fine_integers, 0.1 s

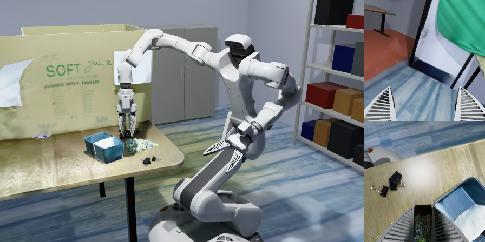R 334 -281 137, 9 15 -98, 87 -49 1, 30. L 212 266 156, 93 2 -38, 14 -94 30, 119. Base. Camera 1108 1216 816, -56 -75 -34, -80 60 0
33359,-28120,13715,-26298,-15353,-2431,3001,21246,26606,15597,24311,4386,16445,11904,0,0,0

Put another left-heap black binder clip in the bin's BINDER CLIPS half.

38118,-31739,15012,-24246,-18353,-2650,1332,21233,26596,15598,24308,4389,16443,11904,-5,-2,3
